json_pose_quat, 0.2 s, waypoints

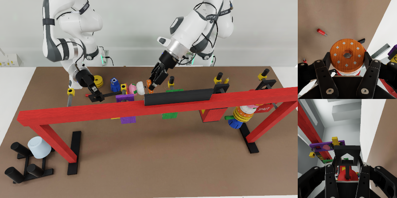R 558 -233 224, 80 60 4, -4 12 -99, 46. L 523 -9 251, 42 -57 -71, 88 8 46, 64. Camera 1047 -42 876, -58 3 -81, 3 100 2
{"right": {"position": [0.558, -0.233, 0.224], "rotation": [0.663, -0.599, 0.347, -0.284], "gripper": 0.046}, "left": {"position": [0.523, -0.009, 0.251], "rotation": [0.379, 0.678, 0.628, -0.041], "gripper": 0.064}}

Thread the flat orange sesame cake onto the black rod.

{"right": {"position": [0.557, -0.234, 0.224], "rotation": [0.663, -0.598, 0.348, -0.284], "gripper": 0.007}, "left": {"position": [0.526, -0.018, 0.254], "rotation": [0.378, 0.678, 0.629, -0.042], "gripper": 0.023}}
